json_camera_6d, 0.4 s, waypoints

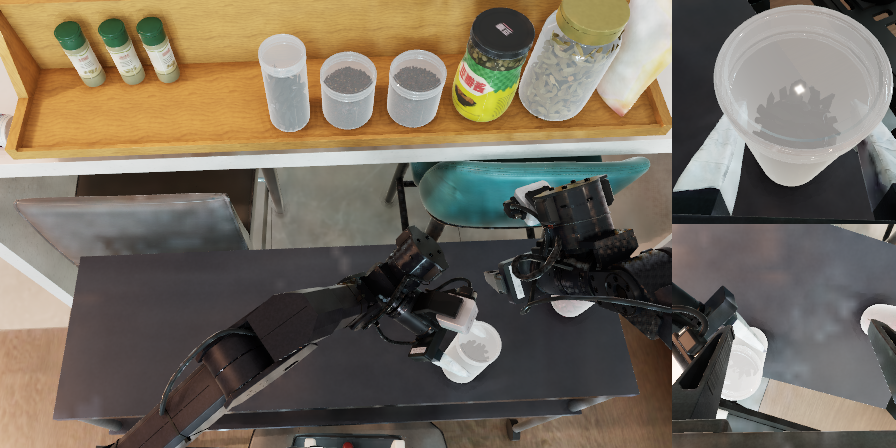R 246 55 750, -15 1 99, 94 -31 15, 89. L 205 190 839, 80 57 18, -47 78 -40, 61. Camera 776, -1 -45 -89
{"right": {"position": [0.246, 0.055, 0.750], "rotation": [-0.310, -0.950, -0.040, 0.938, -0.312, 0.150], "gripper": 0.089}, "left": {"position": [0.205, 0.190, 0.839], "rotation": [0.370, -0.240, -0.898, -0.471, 0.785, -0.403], "gripper": 0.061}}

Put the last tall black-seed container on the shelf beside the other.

{"right": {"position": [0.246, 0.055, 0.750], "rotation": [-0.310, -0.950, -0.042, 0.938, -0.313, 0.151], "gripper": 0.088}, "left": {"position": [0.116, 0.061, 0.826], "rotation": [0.382, -0.352, -0.854, -0.274, 0.840, -0.469], "gripper": 0.020}}
